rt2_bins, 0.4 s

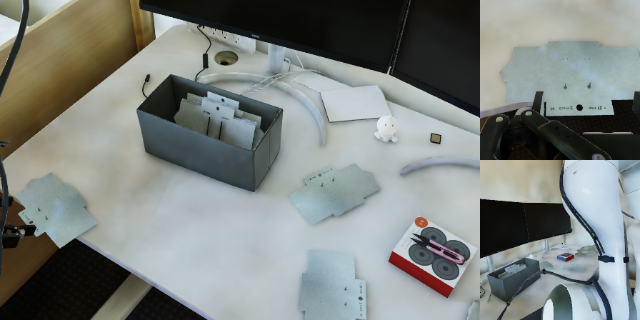R 353 310 42, 73 -33 -60, -43 -90 -2, 88. Camera -72 -336 915, 62 25 -74, 38 -93 0

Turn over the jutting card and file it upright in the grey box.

0 132 126 129 102 77 131 0
